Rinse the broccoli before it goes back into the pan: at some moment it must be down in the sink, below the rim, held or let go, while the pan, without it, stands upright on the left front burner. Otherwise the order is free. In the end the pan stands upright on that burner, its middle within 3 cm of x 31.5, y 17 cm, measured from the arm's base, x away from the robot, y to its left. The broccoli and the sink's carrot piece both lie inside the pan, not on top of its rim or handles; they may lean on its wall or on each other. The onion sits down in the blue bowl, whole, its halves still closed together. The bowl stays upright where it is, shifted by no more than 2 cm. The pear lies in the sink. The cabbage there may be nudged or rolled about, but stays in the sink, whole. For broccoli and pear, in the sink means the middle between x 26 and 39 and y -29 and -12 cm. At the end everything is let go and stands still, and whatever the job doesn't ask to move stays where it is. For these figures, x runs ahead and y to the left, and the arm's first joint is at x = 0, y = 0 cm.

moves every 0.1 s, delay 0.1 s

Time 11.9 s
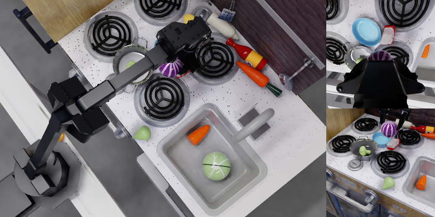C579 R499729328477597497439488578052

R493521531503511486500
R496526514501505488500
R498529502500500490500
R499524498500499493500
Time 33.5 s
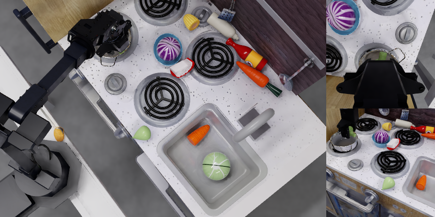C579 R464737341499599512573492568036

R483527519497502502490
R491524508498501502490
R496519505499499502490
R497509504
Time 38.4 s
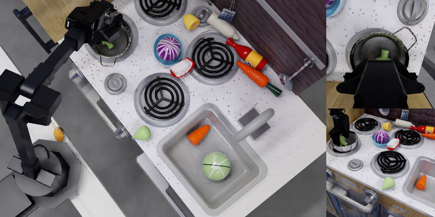C579 R461747346496600508575498566046

hold
R500485498
R501469497500498499500
R506462488500492498500
R512460480501486498500
R518469462501479498506
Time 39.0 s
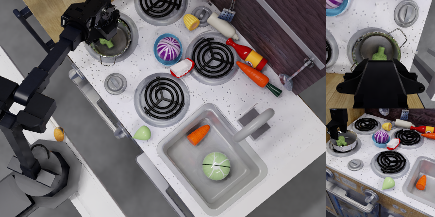C579 R460736342495600506565499576046

R526477446501475497506
R528489435499475498500
R527498434499474498500
R527504435499475498500
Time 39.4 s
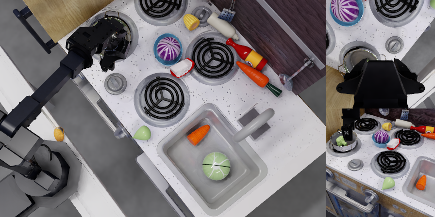C579 R469731321495600504524497597052

R526506436500476498500
R522509446501481498500
R517510455500487499500
R512515467499492499500
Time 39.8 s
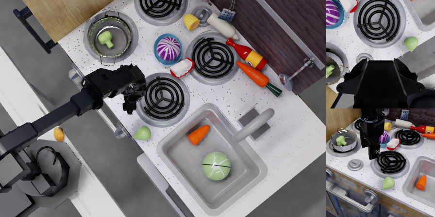C579 R476735301495600504488496599052

R508518475500495499500
R503512485
R501505491
R500503495
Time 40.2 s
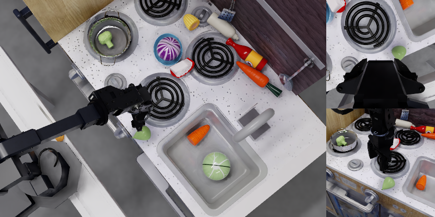C579 R479738296497600504482495598052

R499502496
R500502496
R499503496
R499502496
R500502496
R499502496
R499502496
R499502496
R499502496
R499502496
R500501497
R501501498
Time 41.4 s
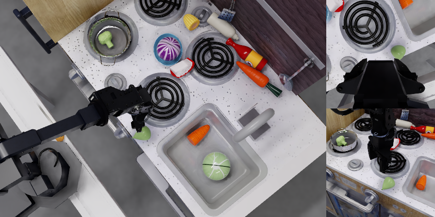C579 R479739295497600504483496598052

hold
hold
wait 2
R504504488500494500500
R507508477500487500500
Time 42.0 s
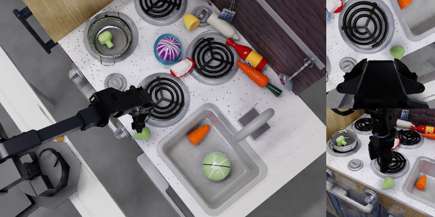C579 R479739294497600504477495597052

R508514473500489499500
R507519475500491499500
R503522484499495500500
R501523493
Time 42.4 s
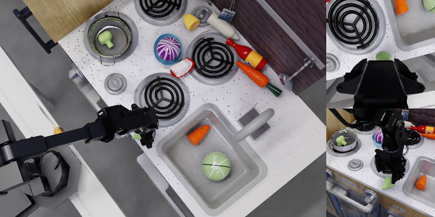C579 R483746285499600504464496593052

R499521498
R498519498
R498511499500499501460
R498504499500499501460
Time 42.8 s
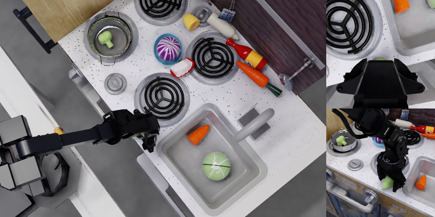C579 R483753285498600504463496593038

R499500499500500500462
R500500500500500500468
R500500500500500500468
R500500500500500500468
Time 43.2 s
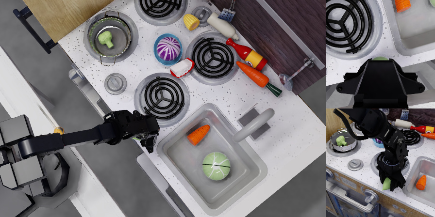C579 R483753285498600504463496593032

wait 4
R502487499501501501490
R504474498503501502490
R520478493504502501490
R538484489505504499490
R549503482505507500490
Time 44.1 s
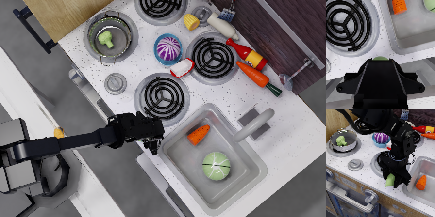C579 R489746282496600507463491592032

R555521477504508502490
R546537477502507502490
R533546479501505501490
R515542486499502499490
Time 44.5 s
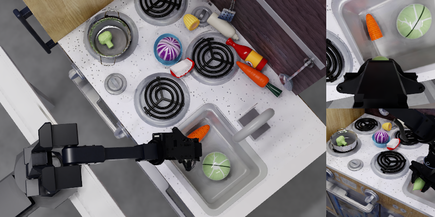C579 R506758274495599511469488594032

R504536492498501498490
R500525498497500498490
R498520501497500499490
R498510502
